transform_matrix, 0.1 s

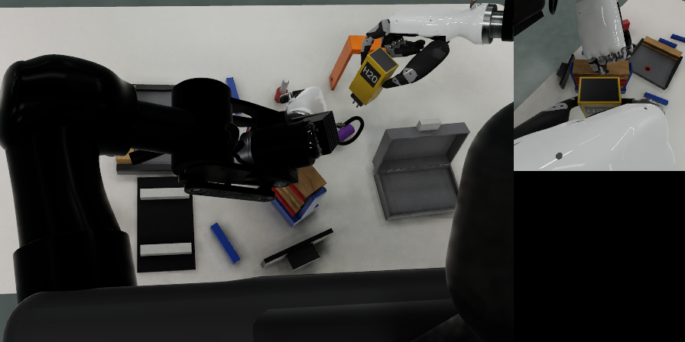R 438 -120 246, -44 62 -65, 81 59 0, 39, tips -36 115 223, -30 170 204, -40 120 159, -60 125 150, -80 130 142. L 369 7 146, 5 15 -99, 57 -81 -10, 52, tips 36 111 225, 29 178 207, 41 123 159, 61 128 151, 82 134 144. Camera 5 181 879, 39 -16 -91, -6 -99 14
right matrix: -0.383 0.810 -0.444 0.438 0.527 0.586 0.616 -0.120 0.759 0.002 -0.651 0.246; gripper: 0.039; thumb: -0.036 0.115 0.223; index: -0.030 0.170 0.204; middle: -0.040 0.120 0.159; ring: -0.060 0.125 0.150; little: -0.080 0.130 0.142
left matrix: 0.819 0.571 0.050 0.369 0.559 -0.815 0.153 0.007 0.128 -0.097 -0.987 0.146; gripper: 0.052; thumb: 0.036 0.111 0.225; index: 0.029 0.178 0.207; middle: 0.041 0.123 0.159; ring: 0.061 0.128 0.151; little: 0.082 0.134 0.144

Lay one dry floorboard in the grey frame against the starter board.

right matrix: -0.383 0.810 -0.443 0.438 0.527 0.586 0.616 -0.120 0.759 0.002 -0.651 0.245; gripper: 0.000
left matrix: 0.819 0.571 0.050 0.369 0.559 -0.815 0.153 0.007 0.128 -0.097 -0.987 0.142; gripper: 0.070; thumb: 0.036 0.107 0.226; index: 0.028 0.181 0.206
